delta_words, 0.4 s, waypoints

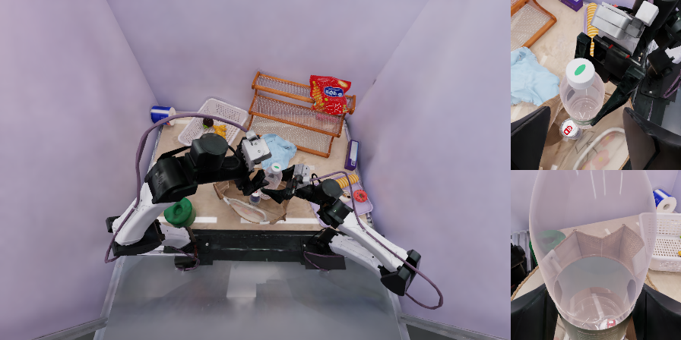R 75 644 281, -95 -11 31, 31 1 95, 58. L 43 506 254, 87 37 33, 35 1 -94, 65. Camera 967, 4 89 45, 100 -5 0

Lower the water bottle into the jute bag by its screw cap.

R right 0 close 11 L right 29 down 18 away 17 tipnear 1 ccw 2 tipleft 6 close 1
